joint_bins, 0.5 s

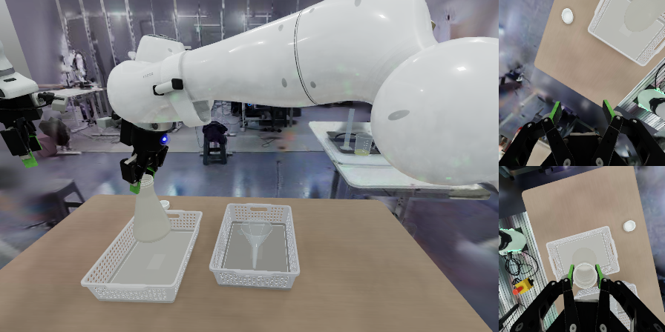R joints 33 24 23 -81 -1 122 -21, 454 194 249, 9 32 -94, 96 -27 -1, 49. L joints -3 -20 9 -122 3 111 67, 485 479 304, 17 1 -99, -84 -52 -15, 88. Camera -93 -94 532, 92 3 -39, 3 -100 -1

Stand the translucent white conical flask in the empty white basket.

127 130 127 110 128 148 126 26 128 128 128 128 128 128 128 255
